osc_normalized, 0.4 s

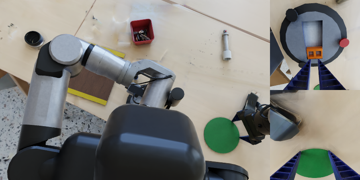R 198 -422 14, -6 11 -99, -87 -49 0, 70. L 228 -62 86, -1 -1 -100, 92 -40 0, 19. Camera 92 -1 983, 21 3 -98, 14 -99 0

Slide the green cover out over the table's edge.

[-0.164, 0.284, 0.000, 0.000, 0.000, 0.000, -0.35, 0.179, 0.284, -0.010, -0.028, 0.048, -0.316, 0.62]
